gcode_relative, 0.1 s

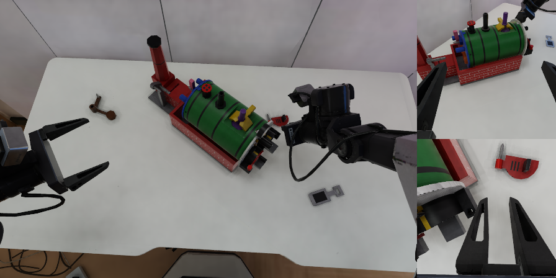R 456 -187 99, 50 30 -81, 40 -91 -9, 23. L 319 231 277, 55 -83 -14, -83 -55 0, 97. Camera 146 11 729, 39 1 -92, 4 -100 0

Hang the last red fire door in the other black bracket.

T1 G91 G1 X9.2 Y-5.1 Z-6.4 A-0.8 B1.0 C-2.4 S23.2
T2 G91 G1 X0.0 Y0.0 Z0.0 A0.0 B0.0 C0.0 S97.6
